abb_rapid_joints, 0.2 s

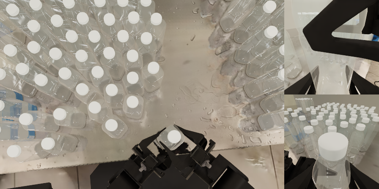R joints -6 40 60 -138 -17 -28 30, 271 -46 192, 71 65 -26, 68 -73 1, 48. L joints 22 -30 -89 117 25 37 -2, 269 -50 119, 63 -77 -9, -77 -64 1, 48. Camera 267 23 872, 16 -2 -99, -10 -99 0
T_ROB_R: MoveAbsJ [-5.6,40.3,59.8,-137.8,-17.5,-27.5,30.0], vmax, fine, tool0;
T_ROB_R: g_MoveTo 48.1;
T_ROB_L: MoveAbsJ [21.8,-30.3,-89.1,117.1,24.7,37.4,-1.5], vmax, fine, tool0;
T_ROB_L: g_MoveTo 47.6;

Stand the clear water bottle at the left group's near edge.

T_ROB_R: MoveAbsJ [-5.4,40.3,59.9,-137.7,-17.3,-27.6,29.7], vmax, fine, tool0;
T_ROB_R: g_MoveTo 65.6;
T_ROB_L: MoveAbsJ [21.6,-30.4,-88.7,117.0,24.8,37.4,-0.7], vmax, fine, tool0;
T_ROB_L: g_MoveTo 37.4;
